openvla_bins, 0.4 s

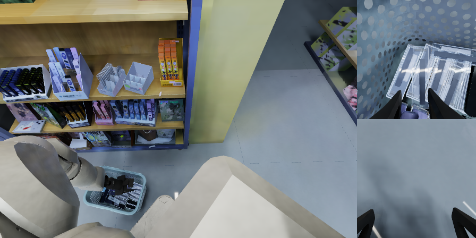R 556 581 937, 55 -13 83, 77 45 -44, 89. L -276 407 1047, 58 42 70, 2 85 -53, 30. Base. Head 40 58. Camera 1156, 0 -54 -84

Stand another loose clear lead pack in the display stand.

128 128 128 128 128 128 252 129 130 127 127 128 128 88 128 128 128 128 128
